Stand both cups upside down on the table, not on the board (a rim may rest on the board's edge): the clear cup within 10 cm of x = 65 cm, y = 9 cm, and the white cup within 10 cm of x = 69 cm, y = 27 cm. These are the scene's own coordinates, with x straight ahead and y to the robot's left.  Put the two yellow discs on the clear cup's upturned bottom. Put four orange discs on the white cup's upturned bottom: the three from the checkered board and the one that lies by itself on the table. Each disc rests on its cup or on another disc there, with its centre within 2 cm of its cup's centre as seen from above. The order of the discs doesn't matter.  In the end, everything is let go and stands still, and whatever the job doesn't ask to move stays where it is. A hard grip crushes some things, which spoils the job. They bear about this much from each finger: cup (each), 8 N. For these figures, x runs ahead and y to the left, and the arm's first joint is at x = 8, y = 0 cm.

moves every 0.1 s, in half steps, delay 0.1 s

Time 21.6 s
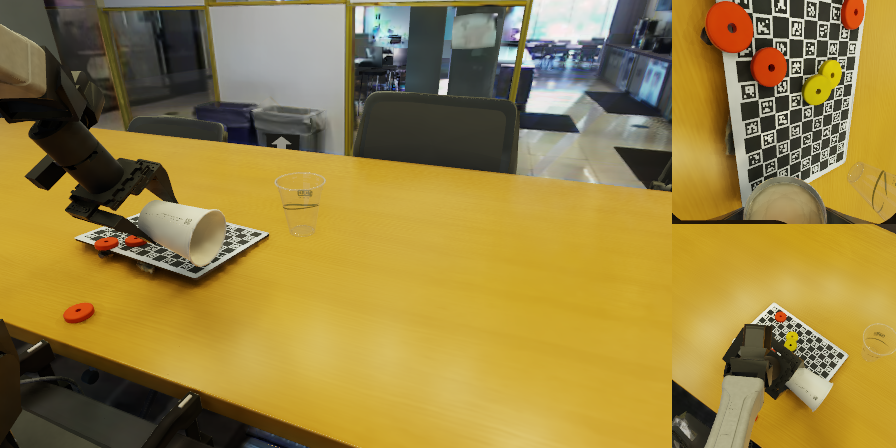C527 R436573390520587545544451575065

R494424676586544551500
R491422679590540559500
R485422681591536568500
R484422681591530572500
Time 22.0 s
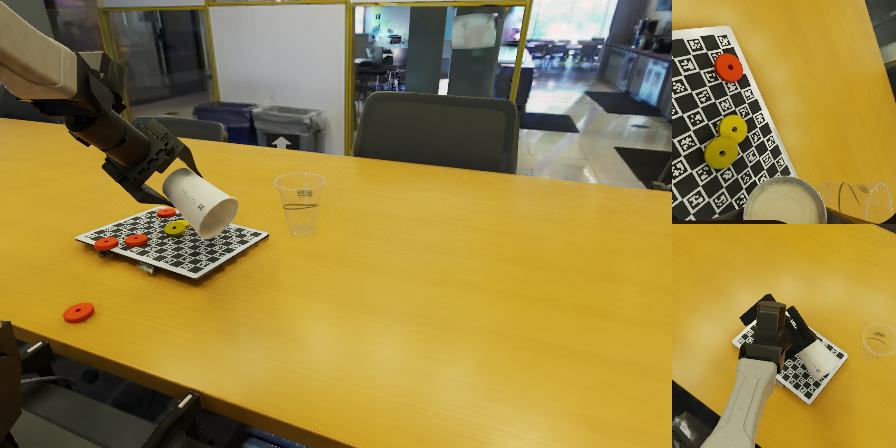C527 R437569412520569570568439541065

R479426681592524581500
R477426681593518585500
R476434672590510589500
R477436663589504590500
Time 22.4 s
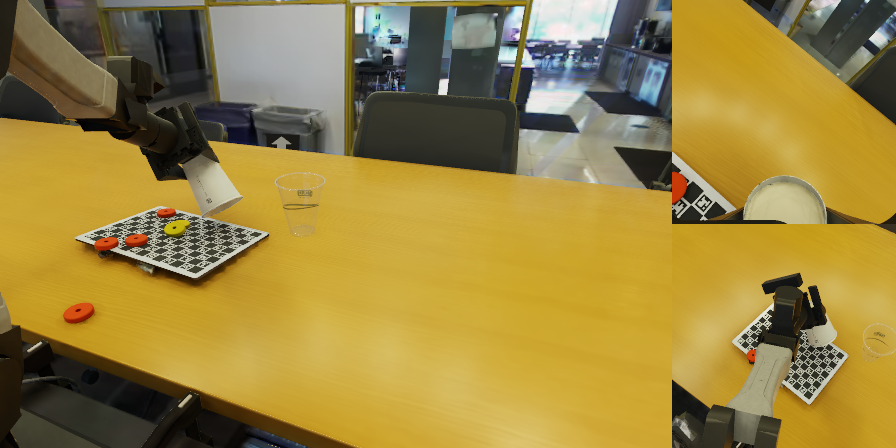C527 R437567434515548587588453511065

R478452634577496578500
R480464607564492565500
R480478569546490544500
R478488545532490528500
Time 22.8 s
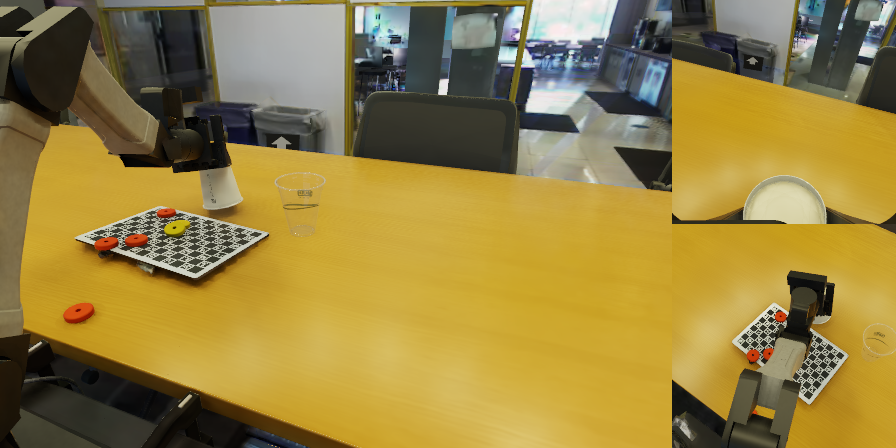C527 R437572454509521597599488494065

R479482529524492517500
R482484521517492512500
R480488514509492510500
R476496509504490508500
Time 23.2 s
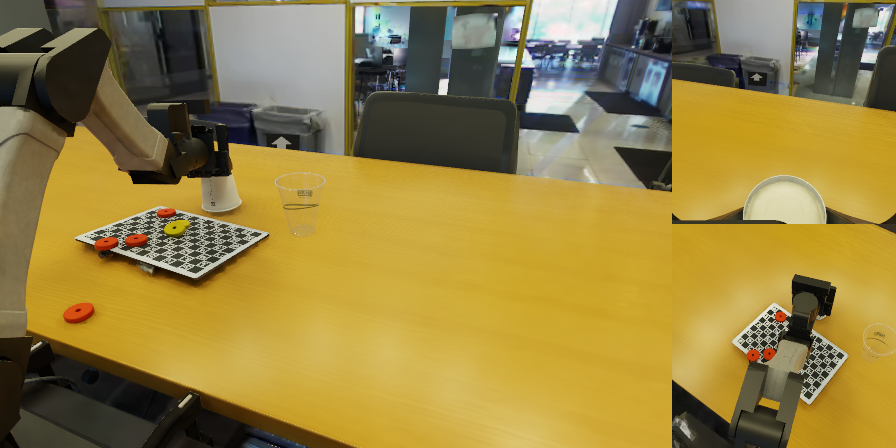C527 R437574457507514599600496493065

R478498507504492508500
R478498507502492507500
R478498507502492507500
R478498507502492507500
R480498508502492507500
R480498508502492507500
R483498507502492505500
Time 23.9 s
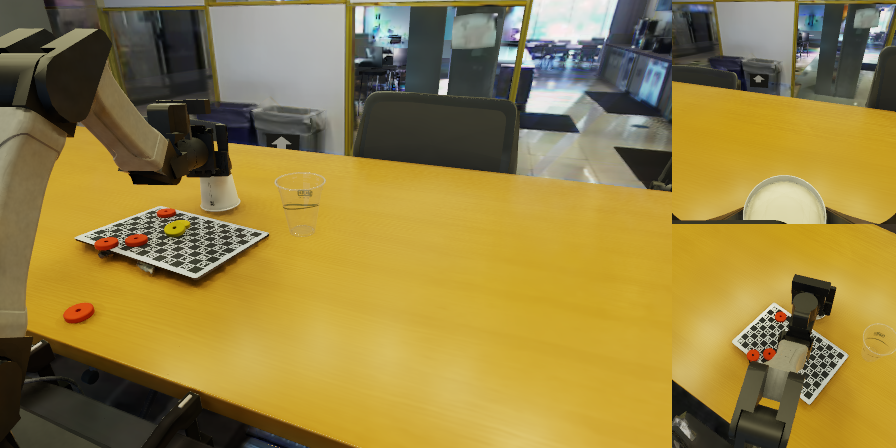C527 R436574457506514599600497494065

R487496506503494503500
R494492506
R498488506
R500486506
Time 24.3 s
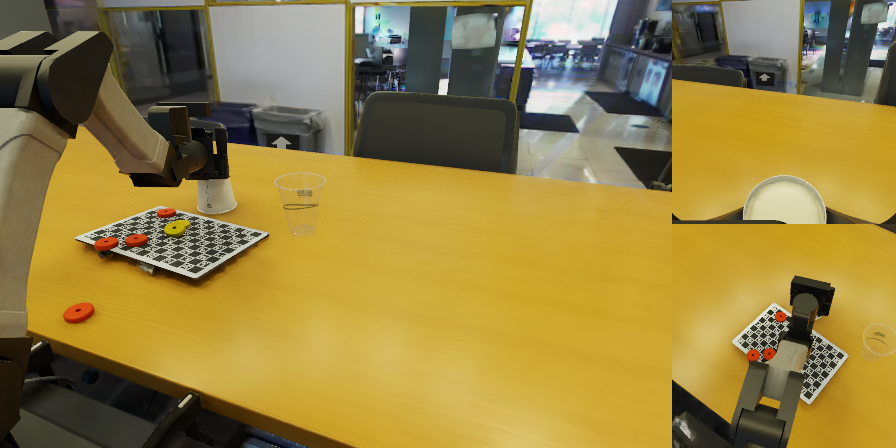C527 R435575458503515599600499497065

R501488504
R501490504
R502494501
hold
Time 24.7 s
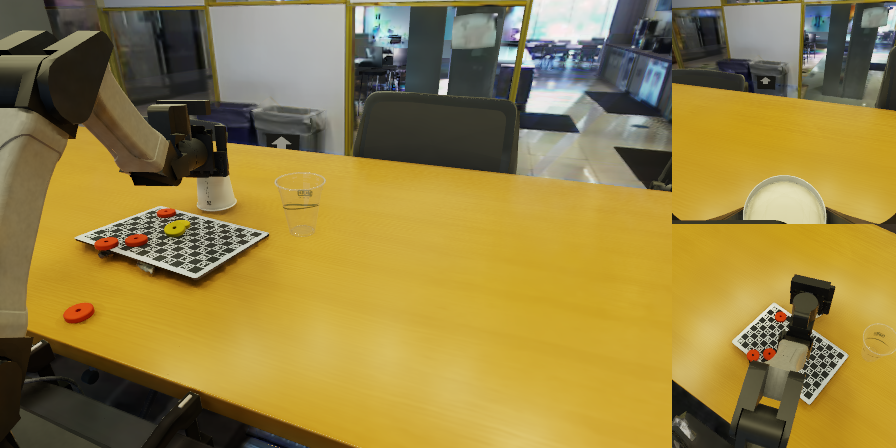C527 R434574458503513599600499497065

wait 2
R502502501
R500504500
R500508500
R500512500
R500516500
R501516498
R501514498
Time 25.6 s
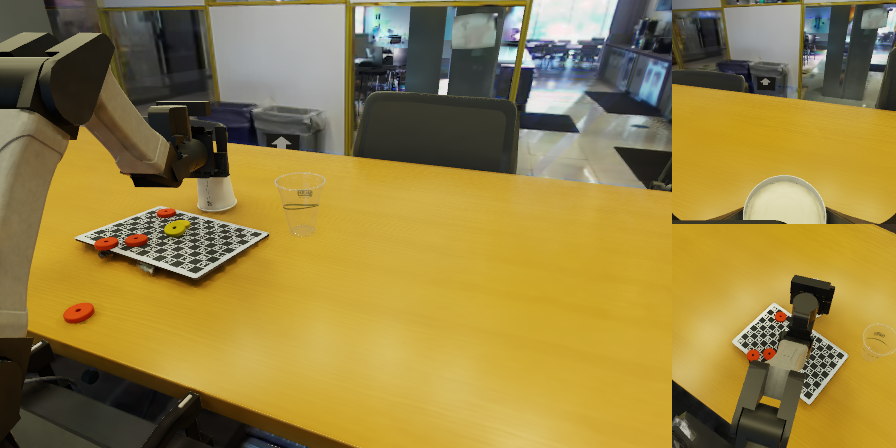C527 R434575459503512599600499497065

R501510498
R501508498498500499509
R501510496498500499509
R501510496498500499506
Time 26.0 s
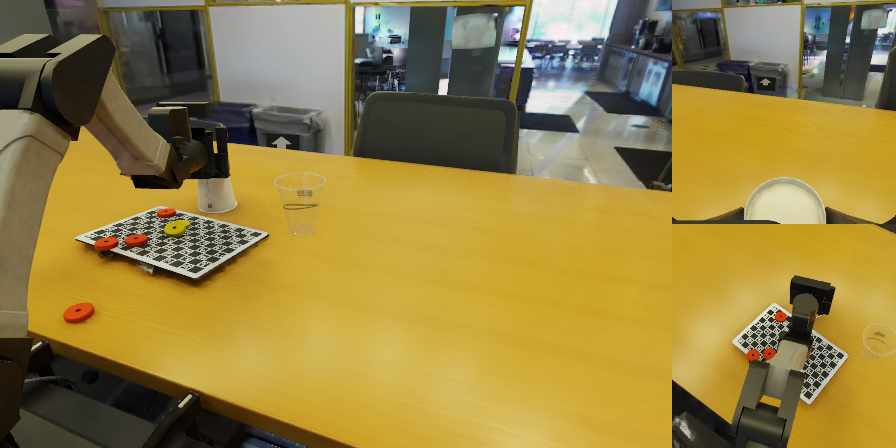C527 R434575459503512599600499497068

R501510496
R501512496
R499512496
R499488497500500500500
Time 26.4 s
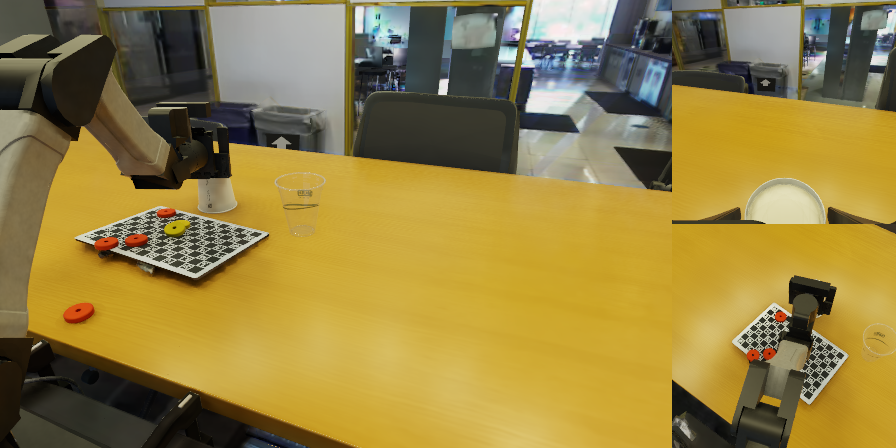C527 R434575459503512599600499497074

R499462497504500499500
R502430494512500502500
R501400492518498502500
R510384472521496512500
R515370450527494520500
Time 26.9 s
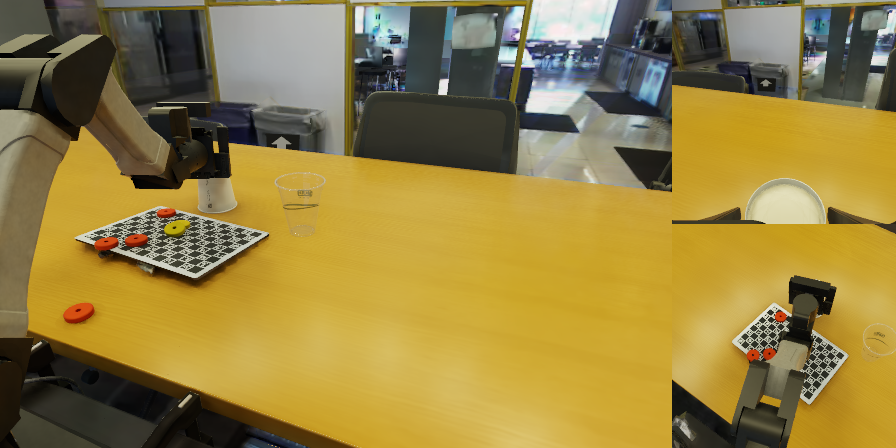C527 R434574458502511599600500498074

R537398413522492529500
R556432388514492532500
R568480371504494531500
R565508368499496527500
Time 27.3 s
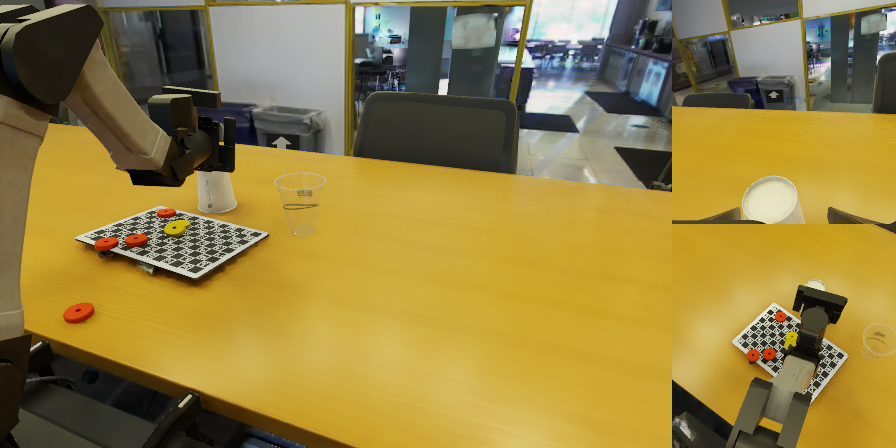C527 R439565448499505600599510500074

R563520374499498521500
R560520381500498513500
R572520398501500503500
R581522408502502494500
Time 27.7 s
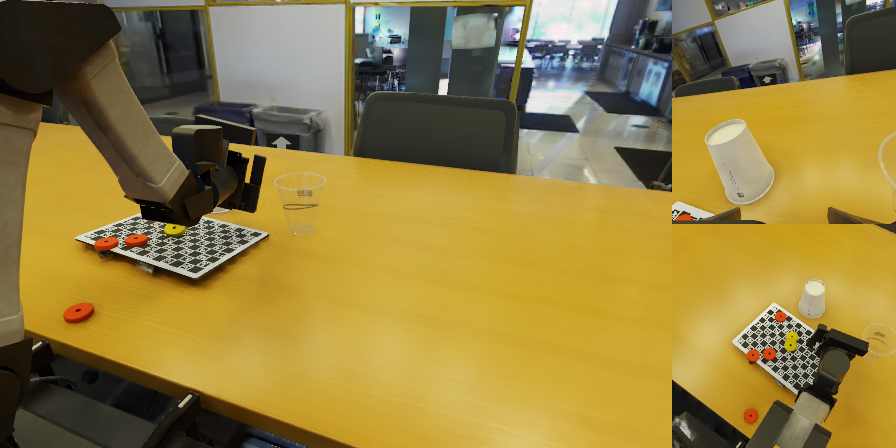C527 R454577424502515599597524495074

R593518429503500478500
R603522443504498465500
R605524465504496457500
R603532477503494455500
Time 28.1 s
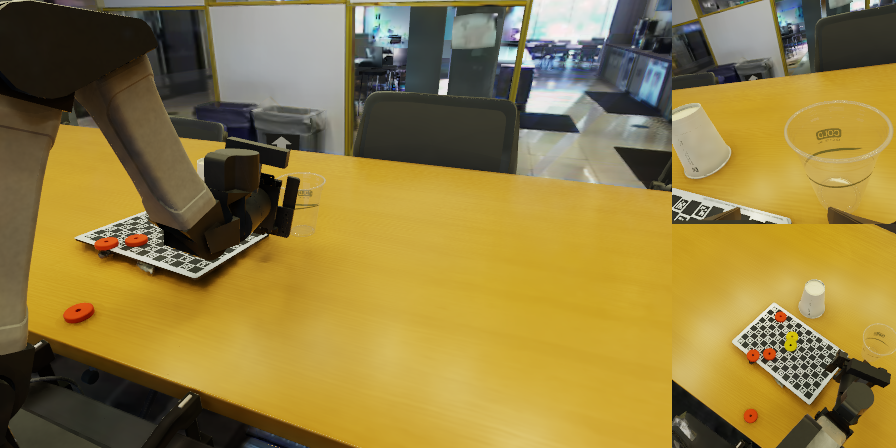C527 R471583412508515599598517490074

R577518491503494461500
R560494504506494466500
R525484507506492477500
R503490503503492486500
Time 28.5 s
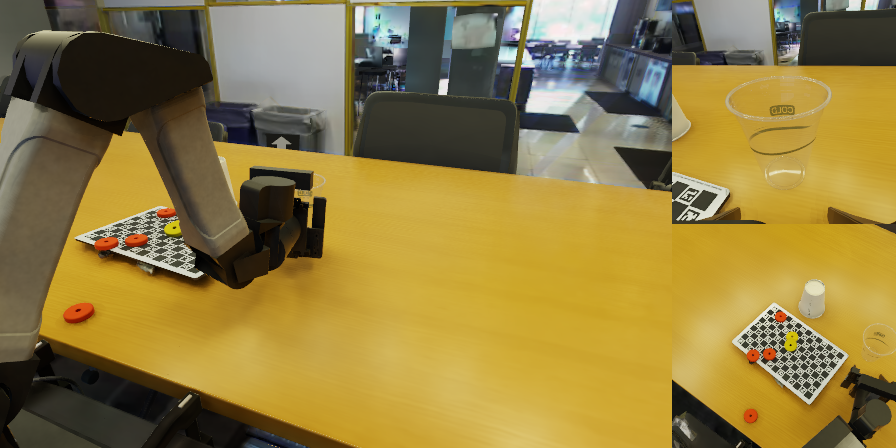C527 R483591409509516598599504490074

R498496499501494492500
R500496500499496496500
R503496499
R503496499
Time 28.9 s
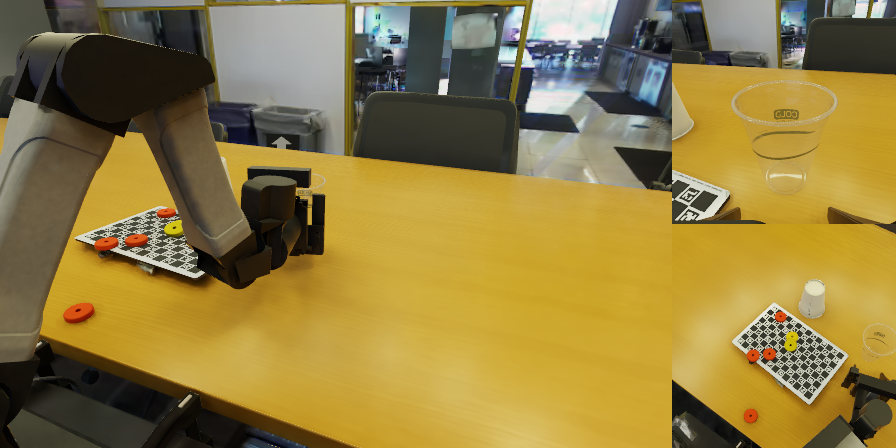C527 R483591409507515599600501493074

R503496499
R504496499
R504496499
R504496499
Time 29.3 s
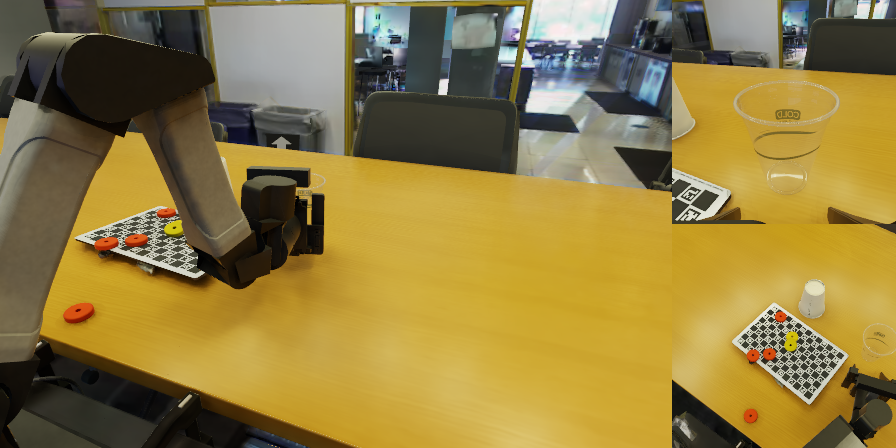C527 R483591409506515599600500494074

R504496499
R504496499
R502496501
hold
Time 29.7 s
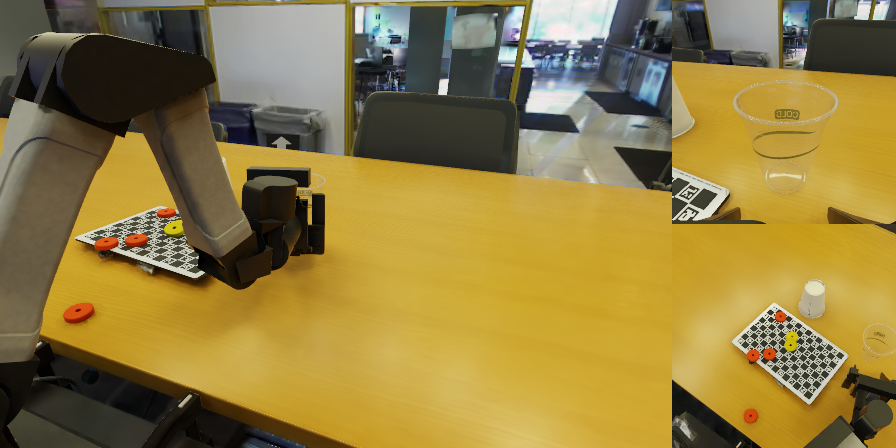C527 R483591409506515599600500494074

hold
R501496503
R502494501
R502494501
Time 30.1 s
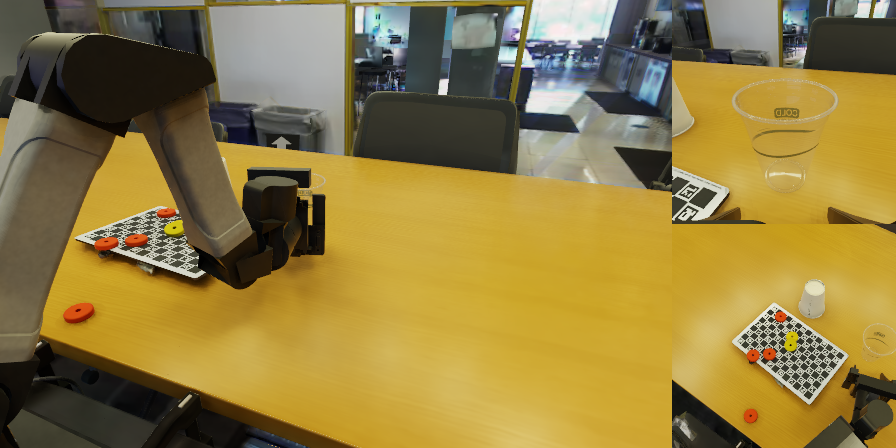C527 R483591409506515599600500494074

R500496500
R500494500
R500494500
R500494500
R500494500
R500494500
R500494500
R500494500
R500496500
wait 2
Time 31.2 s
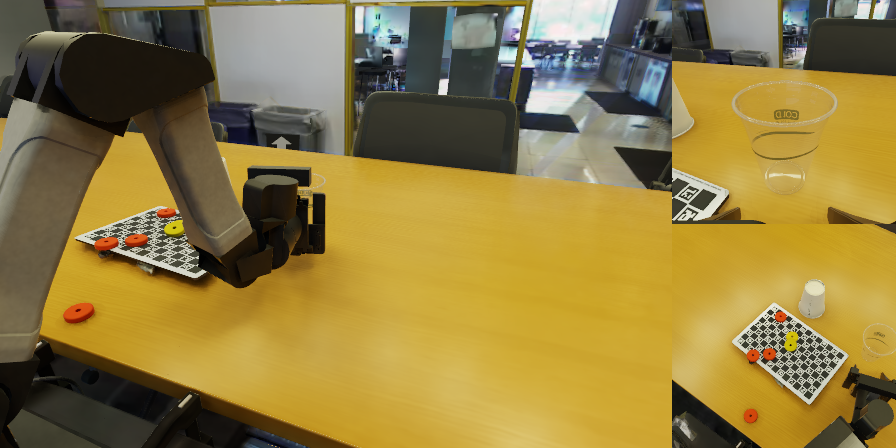C527 R483590409506515599600500494074

hold
R499502508
R501506515
R508512532
R511520548
R510534556
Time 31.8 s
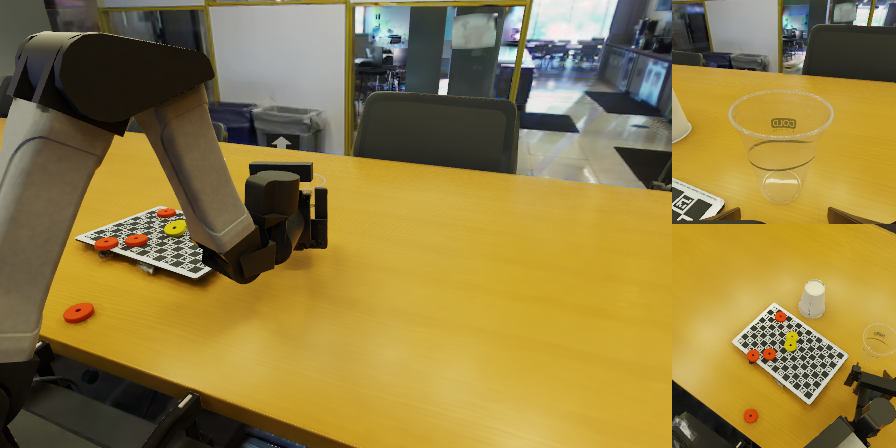C527 R485587411507512599600498494074

R499558557491502507500
R489568551488502511500
R488564547488504511500
R491556533488504509500
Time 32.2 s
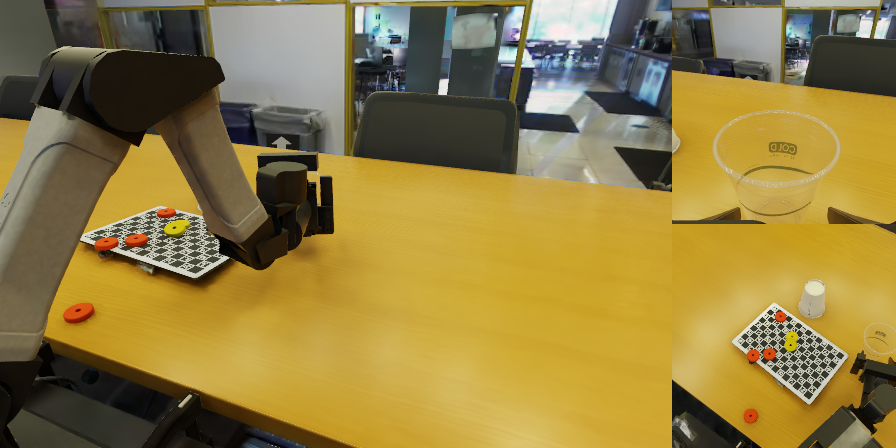C527 R487587420505510599600496496074

R493550525490506509500
R493550513490506509500
R494554506488506509500
R492556504488504509500
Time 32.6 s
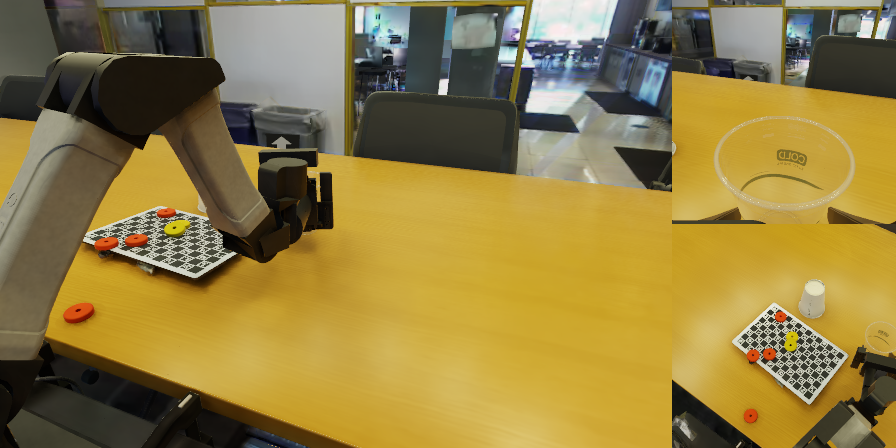C527 R487587424505510599600495496074

R490554503490504509500
R492552506490504509500
R492552506490504509500
R490544503491504507500
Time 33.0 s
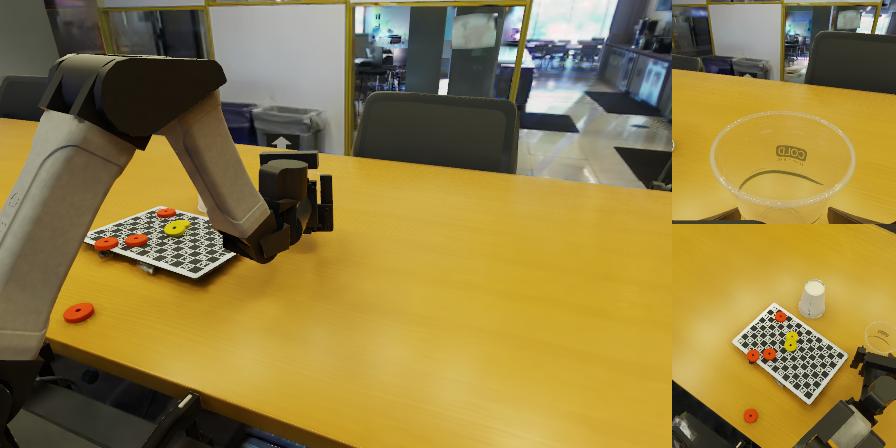C527 R487589424505512599600497495074

R494528500494502504500
R500508500
hold
hold
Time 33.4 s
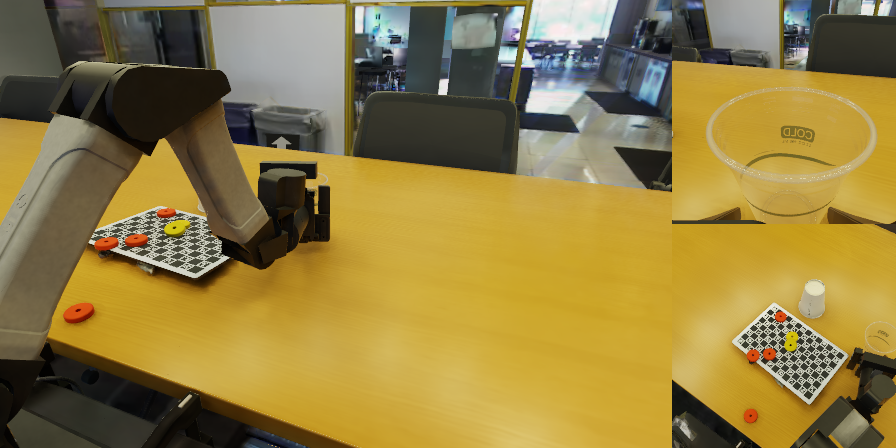C527 R485594424506515599600499494074

R503498499502500501484
R502498501502500501484
R502498501502500501495
hold
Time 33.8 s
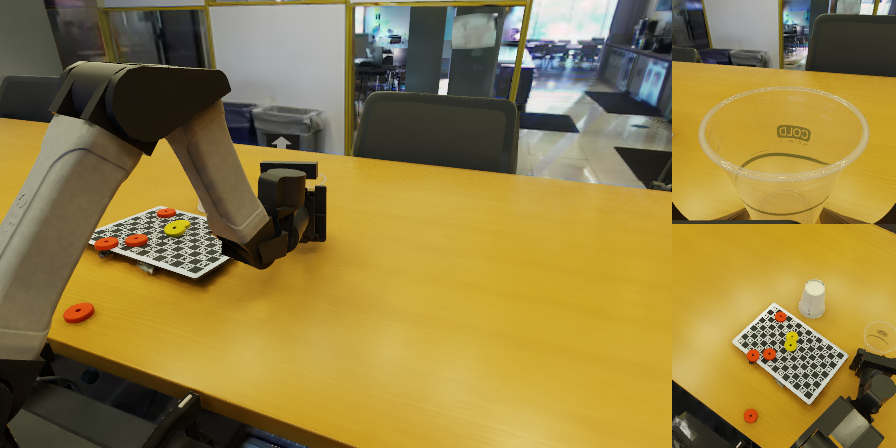C527 R485594424506515599600500494059

hold
hold
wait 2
R501482503503500497500
R502464505506500494500
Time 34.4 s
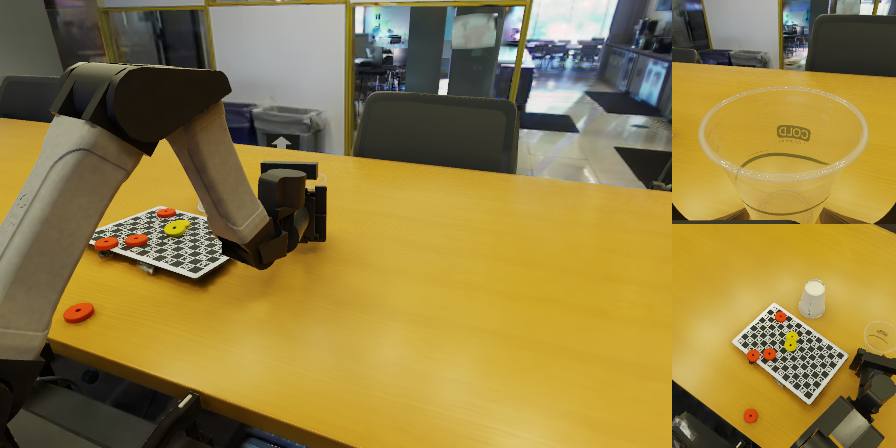C527 R485594424506515599600500494059

R504450501504502499500
R509436499504504506500
R508432484496512524500
R508428471487518542500
R504432453479528560500
R504446434469536576500
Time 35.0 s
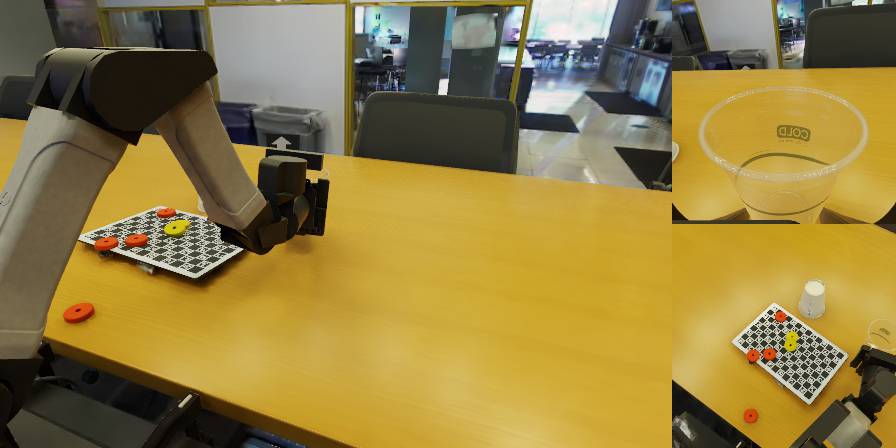C527 R485588423508519598599512490059

R499464419462544584500
R493476411456548589500
R484484401454554590500
R476488392452558589500
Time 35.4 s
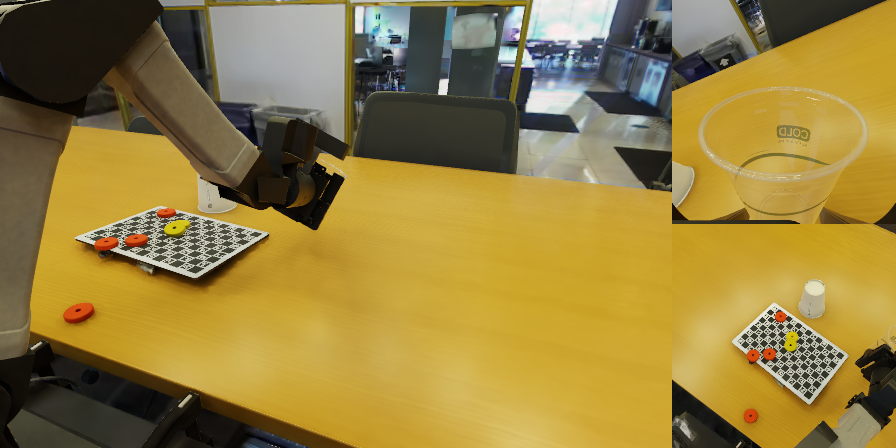C527 R485580415515538591584543468059

R468492379451564587500
R464492371448570583500
R460490365444576580500
R458486360443580578500
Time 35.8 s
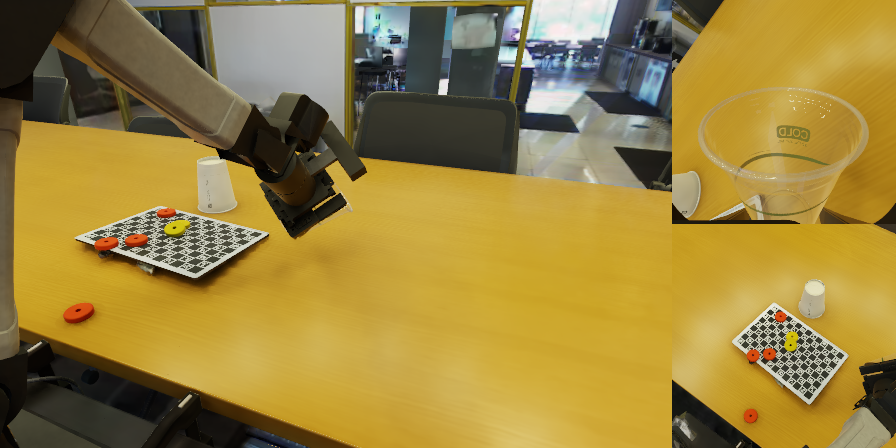C527 R482579401519565574547560435059

R456484353441586573500
R452484346436590569500
R450484345432594561500
R447482348430594554500
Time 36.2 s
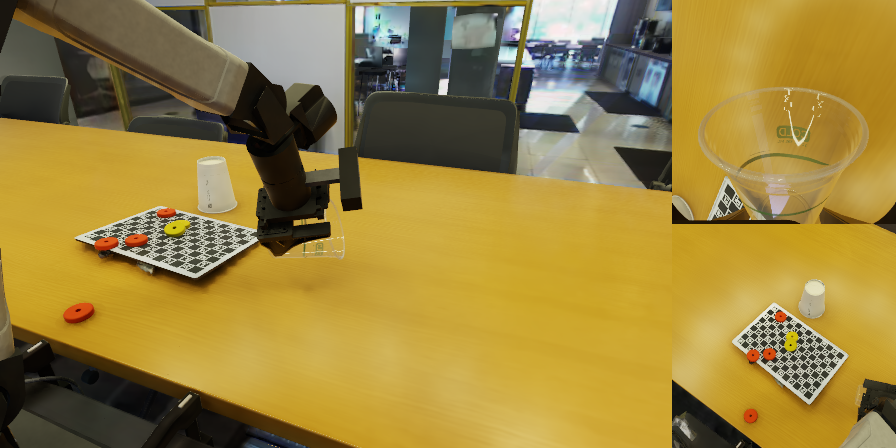C527 R478578385516588544496545411059

R455492368437580541500
R464500390447566530500
R475518421462544518500
R483532445475528510500
